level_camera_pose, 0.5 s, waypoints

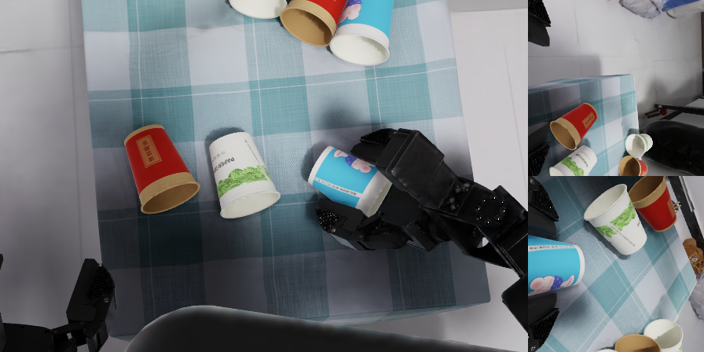R 88 899 194, -60 71 38, 54 0 84, 67. L -218 772 89, 4 60 80, 100 0 -5, 82. Camera 928, 0 98 21, 100 0 0
R522725299440571538554500584067 L446693272504560580600500495082

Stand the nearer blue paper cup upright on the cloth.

R521725299440570539554500584057
